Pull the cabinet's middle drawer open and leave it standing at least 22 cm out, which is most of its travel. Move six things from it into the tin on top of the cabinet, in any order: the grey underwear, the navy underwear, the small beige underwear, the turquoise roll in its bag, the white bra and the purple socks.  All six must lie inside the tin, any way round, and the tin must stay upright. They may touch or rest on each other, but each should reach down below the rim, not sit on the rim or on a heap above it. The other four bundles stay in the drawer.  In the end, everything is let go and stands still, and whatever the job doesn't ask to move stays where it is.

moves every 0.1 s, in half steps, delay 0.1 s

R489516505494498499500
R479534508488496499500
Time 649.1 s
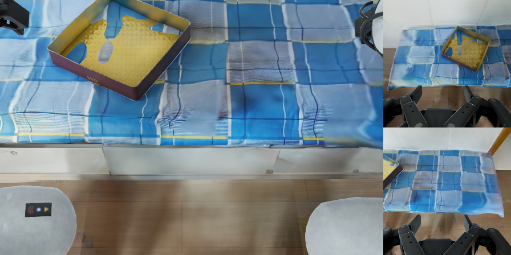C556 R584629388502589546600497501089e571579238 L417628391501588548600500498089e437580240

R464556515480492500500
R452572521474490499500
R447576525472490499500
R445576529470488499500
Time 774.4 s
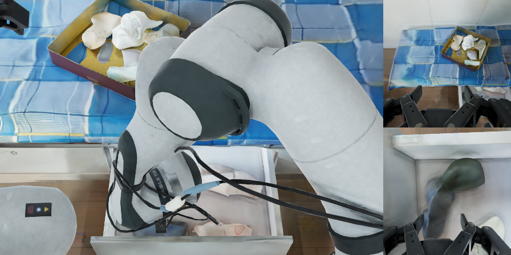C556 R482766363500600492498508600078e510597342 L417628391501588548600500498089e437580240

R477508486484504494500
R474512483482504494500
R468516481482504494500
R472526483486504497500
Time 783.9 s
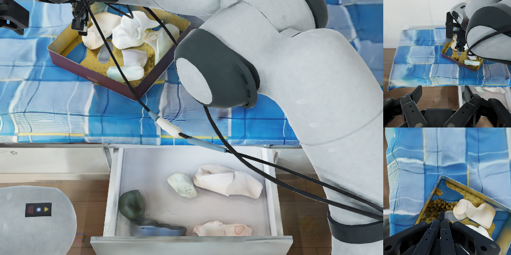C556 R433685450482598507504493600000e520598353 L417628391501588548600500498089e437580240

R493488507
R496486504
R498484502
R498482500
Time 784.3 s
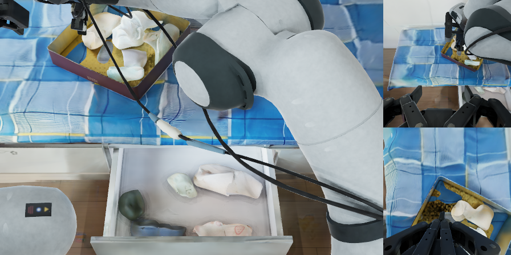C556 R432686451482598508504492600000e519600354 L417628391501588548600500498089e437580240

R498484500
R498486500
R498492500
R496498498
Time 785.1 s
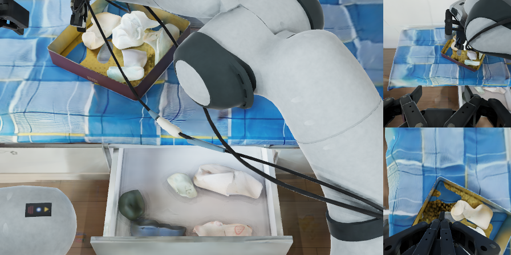C556 R432684452482598506503494600000e520601355 L417628391501588548600500498089e437580240

hold
hold
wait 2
R506504478498498502514
R514506459496494500500
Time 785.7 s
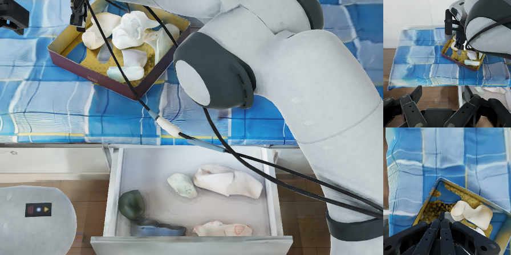C556 R432684452481598506503494600002e520600355 L417628391501588548600500498089e437580240

R525510432494490499510
R535508411492486499500
R540504401494486499500
R545502394494486499509
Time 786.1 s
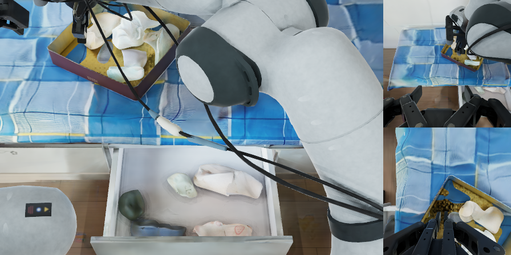C556 R433687445482598501497499600012e521596353 L417628391501588548600500498089e437580240

R549502388494486499509
R551504386494484499507
R547502408498488500500
R547504408498488500509
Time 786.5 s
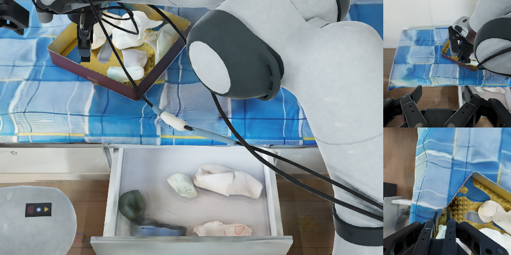C556 R437688431483598494489504599021e524587349 L417628391501588548600500498089e437580240

R547506406498488500509
R548508398496488500507
R542504416498490500500
R542502416500490500509
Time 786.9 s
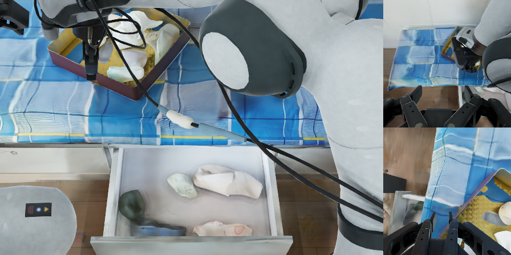C556 R442690419485598488481509598030e527580344 L417628391501588548600500498089e437580240

R545504412500488502509
R546506402498486502509
R542504420500490502500
R544504418500490500508
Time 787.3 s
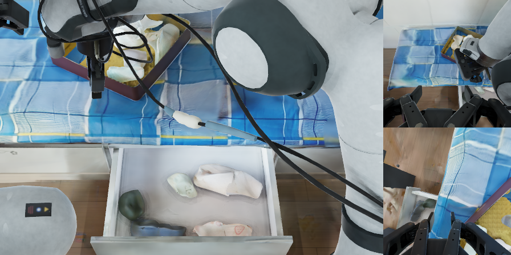C556 R446692407487598483474513596039e530575341 L417628391501588548600500498089e437580240

R546506416500490500508
R547508406498488502508
R540506424500490502500
R544510422500490502509
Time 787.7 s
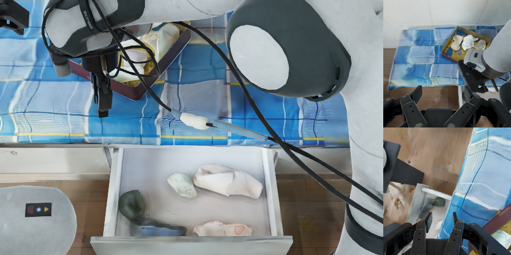C556 R450693396489597478468517593047e533571337 L417628391501588548600500498089e437580240

R548514420500490502509
R553518413500488502507
R547514430502492502500
R549518430502492500507
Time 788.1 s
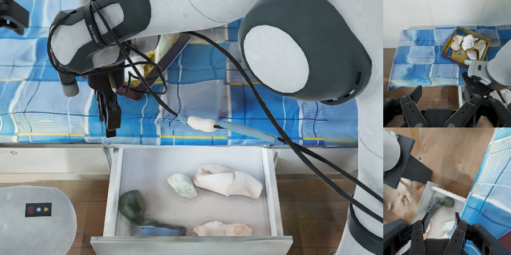C556 R455696384491596474462521590056e535568334 L417628391501588548600500498089e437580240

R553524431502492502507
R558532425500490502508
R550526439502492502500
R554534445502494502506
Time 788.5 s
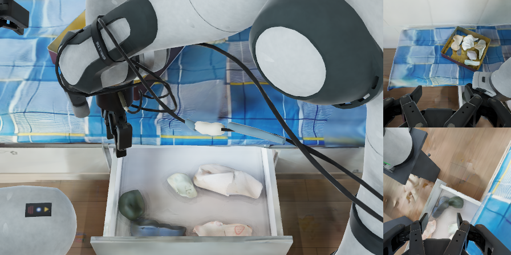C556 R460701374493595470457525587063e537566331 L417628391501588548600500498089e437580240

R557540449504494502506
R563550448502494502505
R556540457
R557546469
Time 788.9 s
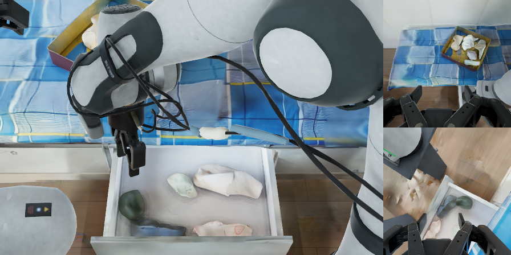C556 R467708367495594467453527584069e537565331 L417628391501588548600500498089e437580240

R558554480506500503500
R564566482e508504517
R553558489e508506519
R555566497
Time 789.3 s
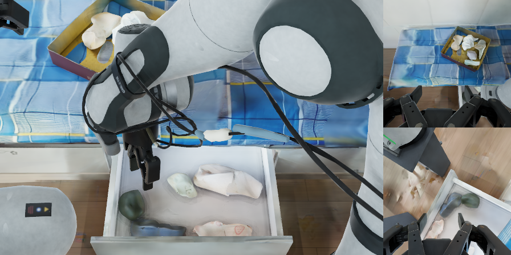C556 R473715363495594466452527583069e537566332 L417628391501588548600500498089e437580240

R554572505
R558582508506504501500
R548568507
R548570507
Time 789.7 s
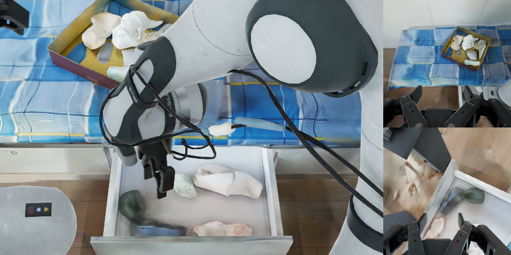C556 R481727363495594466453528584069e536569338 L417628391501588548600500498089e437580240

R548574507504504500500
R554580507506504501500
R546568507506504501500
R540566502504502502500
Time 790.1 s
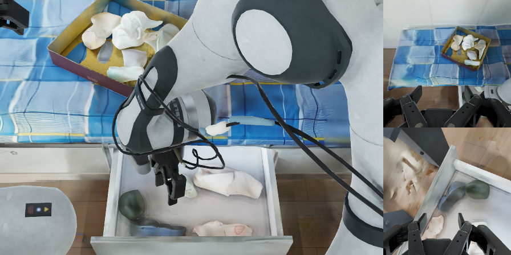C556 R486736364495594466454528584069e534574343 L417628391501588548600500498089e437580240

R530560499
R524556498
R520550500
R516544502504502502500
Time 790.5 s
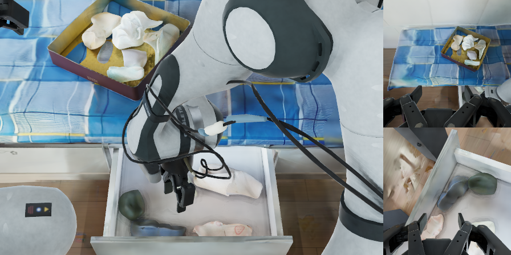C556 R491745363494594465454529584069e533580349 L417628391501588548600500498089e437580240

R512534503
R508528505
R506524505
R504522502504502502500
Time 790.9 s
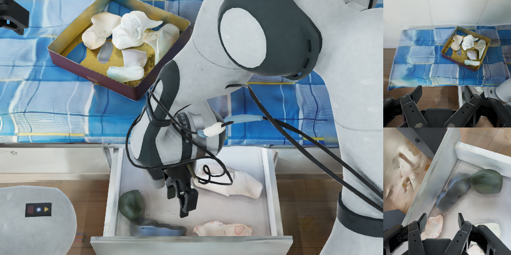C556 R492749362494593464454529584069e532583352 L417628391501588548600500498089e437580240

R504522500
R504522500
R506520503
R506514505
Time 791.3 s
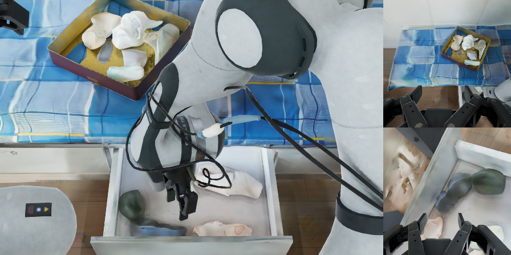C556 R492752361493593463454530584069e532585353 L417628391501588548600500498089e437580240

R505508507
R505504507
R507502507
R508502503
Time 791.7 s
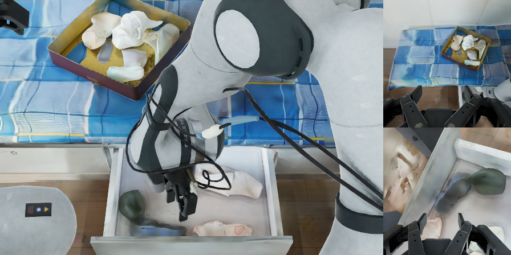C556 R491753362493593464454529584069e532586354 L417628391501588548600500498089e437580240

R508500499
R508500497
R506498497e508498505
R504498496
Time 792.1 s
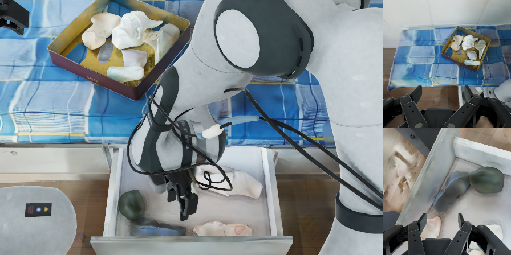C556 R492754362493594466454527585069e532586354 L417628391501588548600500498089e437580240

R502496498
R502498500
R502498502
hold
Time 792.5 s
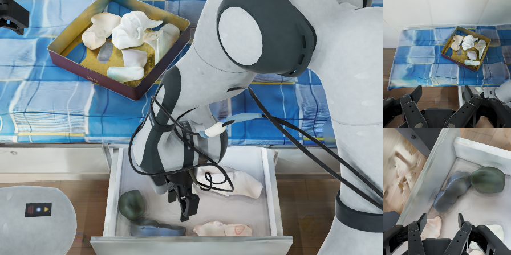C556 R492754362492594466454527585069e532586355 L417628391501588548600500498089e437580240

hold
hold
hold
R497510492498502496500
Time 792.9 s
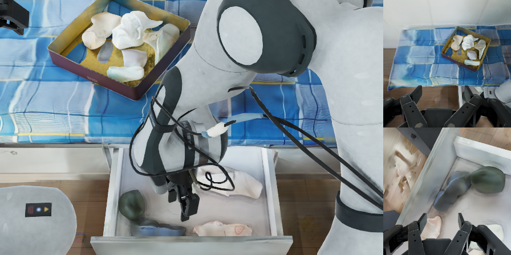C556 R493754362493594466454527584069e532586355 L417628391501588548600500498089e437580240

R496522483499502494500
R493538471499502490500
R490554463501502486500
R489564469501502486500
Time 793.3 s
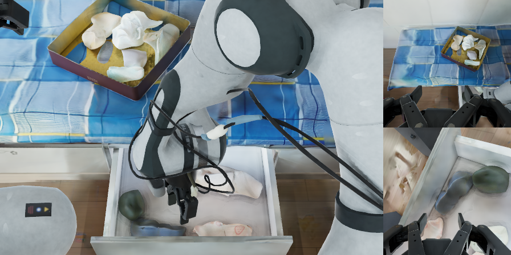C556 R492756358495594465456529585069e530588355 L417628391501588548600500498089e437580240

R488570479503502486500
R491570493503500490500
R495566506503500494500
R499562512
